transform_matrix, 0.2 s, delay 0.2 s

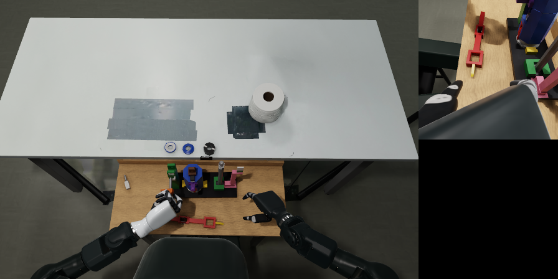R 350 -149 57, 0 77 -64, 100 4 4, 60, tips -15 72 196, -8 144 189, -19 101 133, -40 110 125, -61 122 120. L 367 111 113, 73 -10 -68, 6 -98 20, 17, tips 60 102 162, 52 153 157, 50 112 118, 72 114 107, 94 120 97. Camera 77 -37 1145, 44 2 -90, 5 -100 0
right matrix: -0.054 0.999 -0.003 0.350 0.640 0.037 0.767 -0.149 0.766 0.039 -0.641 0.057; gripper: 0.060; thumb: -0.015 0.072 0.196; index: -0.008 0.144 0.189; middle: -0.019 0.101 0.133; ring: -0.040 0.110 0.125; little: -0.061 0.122 0.120
left matrix: 0.684 0.057 0.727 0.367 0.183 -0.978 -0.096 0.111 0.706 0.199 -0.680 0.113; gripper: 0.017; thumb: 0.060 0.102 0.162; index: 0.052 0.153 0.157; middle: 0.050 0.112 0.118; ring: 0.072 0.114 0.107; little: 0.094 0.120 0.097

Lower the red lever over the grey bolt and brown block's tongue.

right matrix: 0.026 0.999 0.021 0.325 0.665 -0.033 0.746 -0.096 0.747 -0.006 -0.665 0.020; gripper: 0.066; index: -0.008 0.143 0.189
left gripper: 0.000
